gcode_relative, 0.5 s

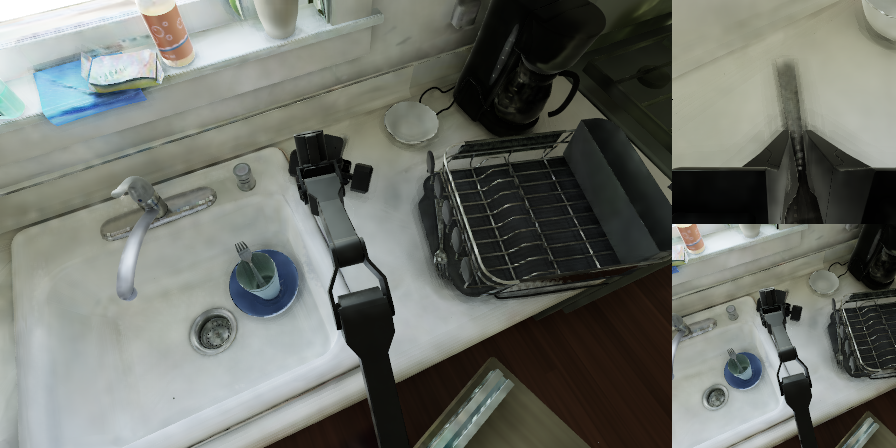R 556 -379 14, 40 -68 -62, -86 -51 1, 12. Camera 150 -1 750, 34 -32 -88, -68 -73 0

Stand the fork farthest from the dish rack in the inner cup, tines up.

G91 G1 X5.3 Y12.5 Z-0.3 A0.3 B0.5 C0.7 S0.0
